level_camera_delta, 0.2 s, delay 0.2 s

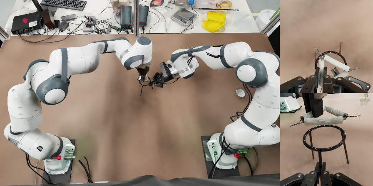R 91 1067 572, -82 54 -20, -18 8 98, 6. L 33 970 558, 1 100 -4, 41 3 91, 10. Camera 1152, 1 91 42, 100 -1 0

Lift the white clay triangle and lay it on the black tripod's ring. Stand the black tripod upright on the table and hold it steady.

R493510505502501501494 L501505507505498502490
